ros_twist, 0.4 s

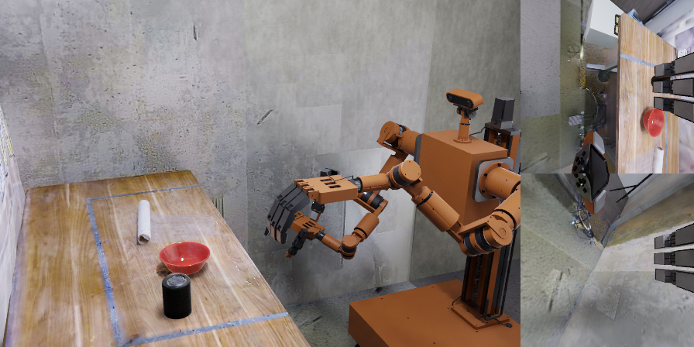R 530 -515 -331, 35 1 -94, 25 96 11, 114, tips -129 -30 147, -226 -162 112, -204 -195 108, -176 -221 96. L 781 228 168, -10 -14 -98, 69 70 -17, 121, tips -132 38 143, -217 178 106, -191 209 105, -162 233 93. Base. Camera 1468 1636 899, -33 -88 -34, -94 35 0

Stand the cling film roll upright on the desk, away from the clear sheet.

right_twist: {linear: {x: 0.021, y: -0.041, z: -0.027}, angular: {x: 0.27, y: 0.53, z: -0.39}}
right_gripper: {position: 0.114}
right_thumb: {thumb_x: 0.000, thumb_y: 0.000, thumb_z: 0.000}
right_index: {index_x: 0.000, index_y: 0.000, index_z: 0.000}
right_middle: {middle_x: 0.000, middle_y: 0.000, middle_z: 0.000}
right_ring: {ring_x: 0.000, ring_y: 0.000, ring_z: 0.000}
left_twist: {linear: {x: 0.000, y: 0.000, z: 0.000}, angular: {x: 0.00, y: 0.00, z: 0.00}}
left_gripper: {position: 0.121}
left_thumb: {thumb_x: 0.000, thumb_y: 0.000, thumb_z: 0.000}
left_index: {index_x: 0.000, index_y: 0.000, index_z: 0.000}
left_middle: {middle_x: 0.000, middle_y: 0.000, middle_z: 0.000}
left_ring: {ring_x: 0.000, ring_y: 0.000, ring_z: 0.000}
cmd_vel: {linear: {x: 0.000, y: 0.000}, angular: {z: 0.000}}
